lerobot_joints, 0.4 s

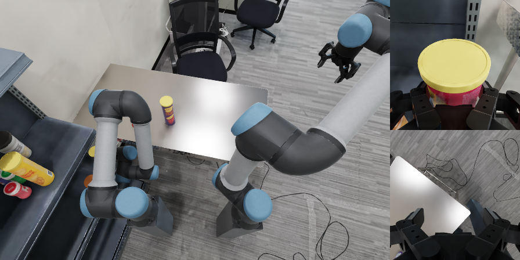R joints -225 -85 65 -70 -90 17, 452 -512 514, 0 0 -100, -88 -47 0, 85. L joints -181 -23 144 -226 -32 -72, 324 592 -63, 15 85 -50, 98 -17 -1, 62. Camera -160 -2 1124, 49 1 -87, 2 -100 0
{"right_j1.pos": -225.0, "right_j2.pos": -85.1, "right_j3.pos": 65.2, "right_j4.pos": -70.2, "right_j5.pos": -90.0, "right_j6.pos": 16.9, "right_grip.pos": 100, "left_j1.pos": -180.6, "left_j2.pos": -23.2, "left_j3.pos": 143.8, "left_j4.pos": -226.0, "left_j5.pos": -31.6, "left_j6.pos": -71.8, "left_grip.pos": 73}

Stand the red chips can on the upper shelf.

{"right_j1.pos": -225.0, "right_j2.pos": -85.1, "right_j3.pos": 65.2, "right_j4.pos": -70.2, "right_j5.pos": -90.0, "right_j6.pos": 16.9, "right_grip.pos": 100, "left_j1.pos": -180.9, "left_j2.pos": -23.9, "left_j3.pos": 144.3, "left_j4.pos": -225.1, "left_j5.pos": -31.3, "left_j6.pos": -72.7, "left_grip.pos": 25}
